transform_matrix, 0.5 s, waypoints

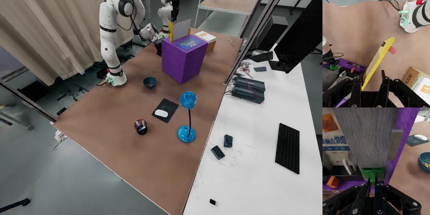R 297 -87 142, 69 -26 -67, -36 -93 -1, 13. L 237 232 398, 0 0 -100, 2 100 0, 45. Camera 856 -1144 861, -29 51 -81, 87 49 -1
right matrix: 0.622 -0.362 0.695 0.297 -0.248 -0.932 -0.264 -0.087 0.743 -0.008 -0.669 0.142; gripper: 0.013
left matrix: -1.000 0.023 0.001 0.237 0.023 1.000 0.003 0.232 -0.001 0.003 -1.000 0.398; gripper: 0.045

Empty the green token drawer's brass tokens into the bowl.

right matrix: 0.619 -0.358 0.699 0.306 -0.246 -0.934 -0.261 -0.091 0.746 -0.010 -0.666 0.142; gripper: 0.000
left matrix: -1.000 0.023 0.002 0.237 0.023 1.000 0.003 0.232 -0.002 0.003 -1.000 0.398; gripper: 0.044
